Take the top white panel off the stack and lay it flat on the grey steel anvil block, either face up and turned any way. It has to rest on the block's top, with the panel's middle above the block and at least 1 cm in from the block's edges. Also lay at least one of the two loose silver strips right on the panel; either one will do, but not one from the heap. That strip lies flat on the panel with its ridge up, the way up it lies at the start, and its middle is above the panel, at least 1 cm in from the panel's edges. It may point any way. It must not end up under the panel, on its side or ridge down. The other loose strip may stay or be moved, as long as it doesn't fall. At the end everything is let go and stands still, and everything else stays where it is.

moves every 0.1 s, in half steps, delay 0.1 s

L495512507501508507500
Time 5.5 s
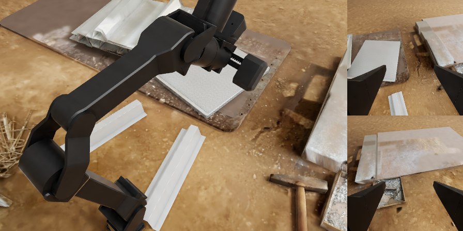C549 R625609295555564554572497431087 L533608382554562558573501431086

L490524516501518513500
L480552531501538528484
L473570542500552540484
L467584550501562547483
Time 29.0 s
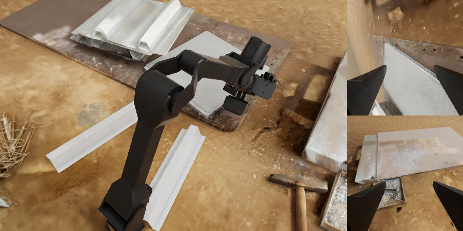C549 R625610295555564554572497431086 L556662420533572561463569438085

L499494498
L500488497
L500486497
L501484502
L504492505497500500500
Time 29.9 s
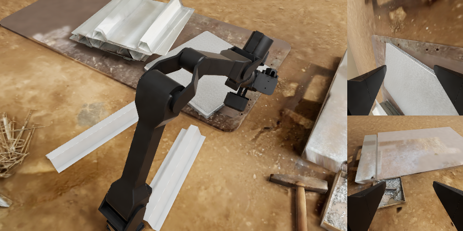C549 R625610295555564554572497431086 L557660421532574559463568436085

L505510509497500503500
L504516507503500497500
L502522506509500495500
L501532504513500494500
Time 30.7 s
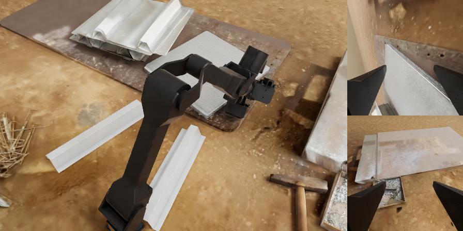C549 R625610295555564554572497431086 L559668424537565566468576444085

L512498519506500498500
L506496510503500497483
L503496503502500499483
L500496497500500500470
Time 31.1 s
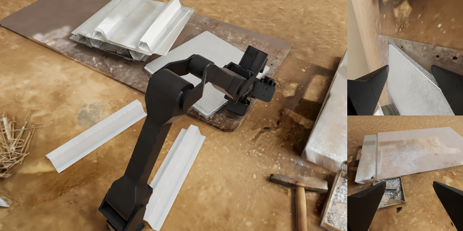C549 R625610295555564554572497431086 L560668428538562568469578446067

L498494494500500500486
L496494493500500500464
L496496493500500500486
L498496494500500500474
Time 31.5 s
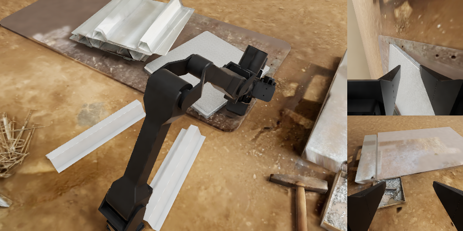C549 R625610295555564554572497431086 L560667427538562569469578447023

L498494494500500500494
L497496497500500500486
hold
hold
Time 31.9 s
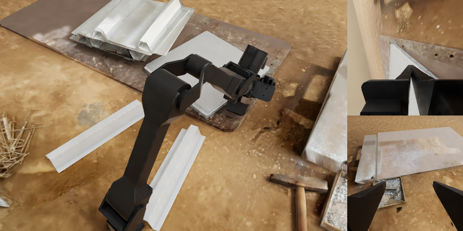C549 R625610295555564554572497431086 L559666426538562569469579447000

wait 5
L500500497498500501514
L499498496498500501508
L496494493497500503523
L494494490494500502511
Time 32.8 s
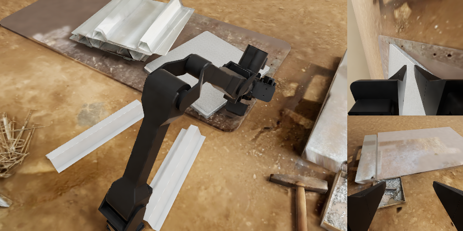C549 R625610295555564554572497431086 L559666425538563568468578446013

L492494488491500505530
L492492488491500505516
L494490487493500504529
L492490485493500504517
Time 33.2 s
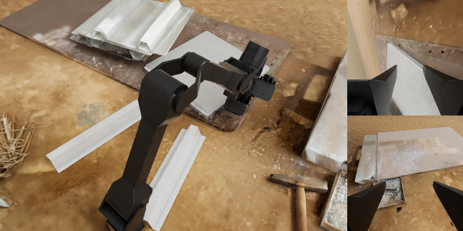C549 R625610295555564554572497431086 L557664423535567565466574442049

L492492485493500504527
L494492487493500504514
L496494490494500502515
L496496493
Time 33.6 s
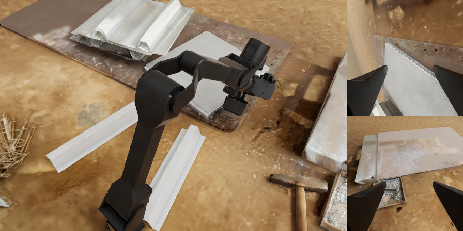C549 R625610295555564554572497431086 L556663421534571562464570439082

L499500496498500501505
L502500499
hold
hold
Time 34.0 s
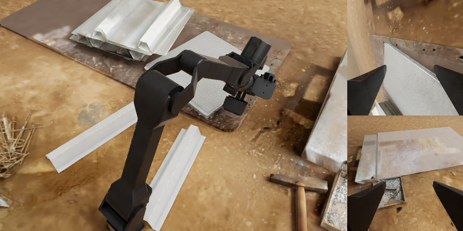C549 R625610295555564554572497431086 L556662420533572561463569438085

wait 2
L497494500
L497490500
L482486500493502504494
L466486501488504508494
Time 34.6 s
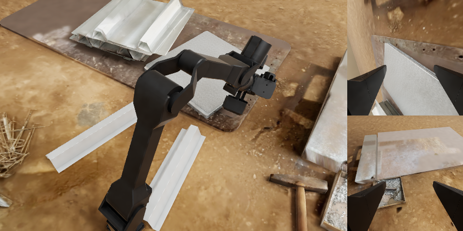C549 R625610295555564554572497431086 L555661420533573560463568437084

L439498503481506514483
L423508504475508517491
L409516503470508521480
L405518501469508522493
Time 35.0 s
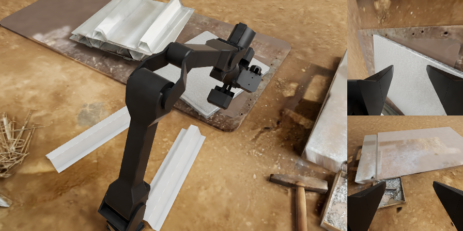C549 R625610295555564554572497431086 L543661420528584547455555430059

L405520501469510522478
L405522501468510521493
L406520503468510521478
L406520503469508522494
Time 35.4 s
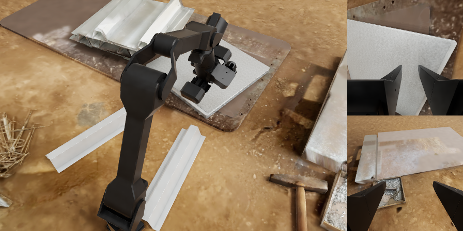C549 R625610295555564554572497431086 L524665420517595525444530423030

L419522502475508520483
L433526503478506517500
L459524502485504510492
L479518500493502504500
